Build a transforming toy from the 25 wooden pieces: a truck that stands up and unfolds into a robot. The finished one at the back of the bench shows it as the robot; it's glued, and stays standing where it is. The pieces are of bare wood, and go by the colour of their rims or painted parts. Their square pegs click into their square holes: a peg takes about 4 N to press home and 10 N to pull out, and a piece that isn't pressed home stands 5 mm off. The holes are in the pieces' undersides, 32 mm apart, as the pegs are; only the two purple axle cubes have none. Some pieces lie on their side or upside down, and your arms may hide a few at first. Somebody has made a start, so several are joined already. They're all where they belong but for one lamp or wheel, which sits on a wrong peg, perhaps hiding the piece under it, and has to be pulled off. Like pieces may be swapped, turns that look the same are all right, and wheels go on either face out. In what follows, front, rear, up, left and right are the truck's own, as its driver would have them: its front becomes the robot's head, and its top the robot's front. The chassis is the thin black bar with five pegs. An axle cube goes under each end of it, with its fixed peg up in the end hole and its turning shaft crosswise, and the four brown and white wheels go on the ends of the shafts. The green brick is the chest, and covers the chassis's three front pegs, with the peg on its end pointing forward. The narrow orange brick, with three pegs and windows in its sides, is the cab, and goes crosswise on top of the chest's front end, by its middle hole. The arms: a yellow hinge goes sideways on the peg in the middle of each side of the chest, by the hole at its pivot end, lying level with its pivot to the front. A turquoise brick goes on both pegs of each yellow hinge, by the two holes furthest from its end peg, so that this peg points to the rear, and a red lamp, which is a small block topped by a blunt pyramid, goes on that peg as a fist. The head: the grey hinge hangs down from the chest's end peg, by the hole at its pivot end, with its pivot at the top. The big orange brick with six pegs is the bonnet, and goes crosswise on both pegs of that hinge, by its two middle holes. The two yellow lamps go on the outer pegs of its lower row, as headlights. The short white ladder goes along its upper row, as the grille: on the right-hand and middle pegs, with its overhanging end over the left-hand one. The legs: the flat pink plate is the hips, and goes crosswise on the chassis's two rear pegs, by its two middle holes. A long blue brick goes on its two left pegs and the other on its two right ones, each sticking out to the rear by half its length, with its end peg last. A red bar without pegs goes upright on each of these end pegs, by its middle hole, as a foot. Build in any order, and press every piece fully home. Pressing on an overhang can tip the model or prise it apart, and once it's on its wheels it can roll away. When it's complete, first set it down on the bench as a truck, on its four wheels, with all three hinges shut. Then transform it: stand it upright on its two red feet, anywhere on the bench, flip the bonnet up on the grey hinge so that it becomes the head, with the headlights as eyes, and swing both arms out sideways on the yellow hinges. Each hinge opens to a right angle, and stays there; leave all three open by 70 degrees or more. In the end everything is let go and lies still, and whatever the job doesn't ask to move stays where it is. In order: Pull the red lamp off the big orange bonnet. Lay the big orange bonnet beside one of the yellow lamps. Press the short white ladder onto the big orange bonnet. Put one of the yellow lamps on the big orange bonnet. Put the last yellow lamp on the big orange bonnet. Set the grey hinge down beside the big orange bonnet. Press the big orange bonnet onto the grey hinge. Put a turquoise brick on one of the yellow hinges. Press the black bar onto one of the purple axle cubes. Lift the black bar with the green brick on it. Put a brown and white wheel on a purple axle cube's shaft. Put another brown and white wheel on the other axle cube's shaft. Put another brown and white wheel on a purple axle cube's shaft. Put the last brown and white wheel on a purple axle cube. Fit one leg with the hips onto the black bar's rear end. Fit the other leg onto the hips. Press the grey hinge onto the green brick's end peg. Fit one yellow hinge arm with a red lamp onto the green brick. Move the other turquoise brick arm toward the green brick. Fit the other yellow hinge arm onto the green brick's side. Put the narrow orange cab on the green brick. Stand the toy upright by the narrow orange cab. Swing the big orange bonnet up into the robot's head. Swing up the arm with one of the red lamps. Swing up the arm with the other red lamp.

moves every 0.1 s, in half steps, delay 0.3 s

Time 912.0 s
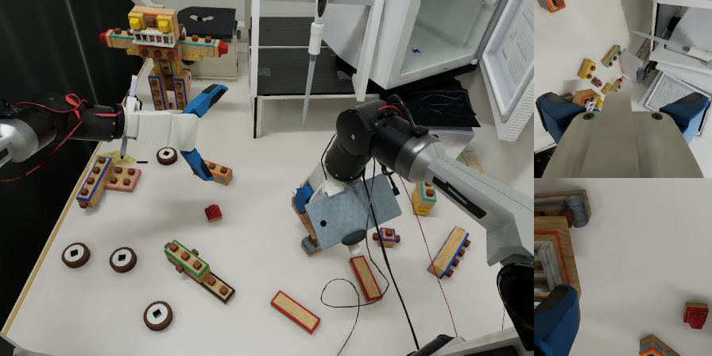C548 R529648363492597524410503456029 L487624387580544540516419556047

R489488496502494506490
R490488497
R490488497
R489486499
